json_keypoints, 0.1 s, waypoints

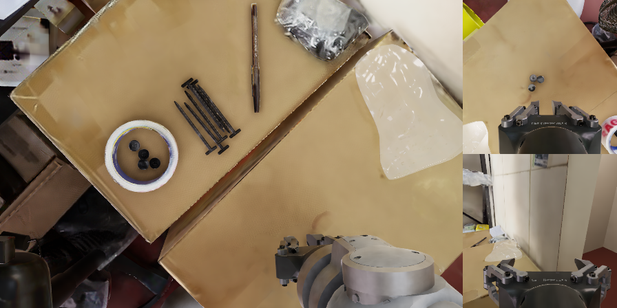R 420 -342 180, 93 26 -28, 27 -96 1, 102. L 465 22 106, 1 0 -100, -9 100 0, 22. Camera 593 151 720, -3 -7 -100, 2 -100 7
{"right": {"points": [309.0, -373.2, 213.8, 403.6, -283.7, 180.1, 436.5, -400.9, 180.9]}, "left": {"points": [464.0, 22.0, 225.8, 463.5, 43.1, 105.8, 467.3, 1.4, 105.8]}}

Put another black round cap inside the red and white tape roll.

{"left": {"points": [455.5, 3.1, 224.6, 454.9, 24.0, 104.5, 458.7, -18.1, 104.6]}}
